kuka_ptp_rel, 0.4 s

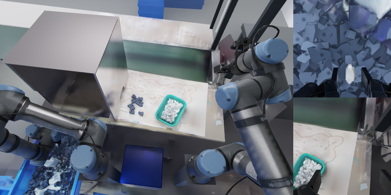R joints -73 -54 -111 -77 81 14, 375 -371 433, 48 -2 -88, -1 -100 1, 88. L joints -6 -140 -132 1 90 -118, 177 701 -208, 0 0 -100, -35 94 0, 37. Camera -147 -7 1035, 52 2 -85, 3 -100 0

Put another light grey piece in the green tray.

R: GRIP(87.6)
L: GRIP(0.0)
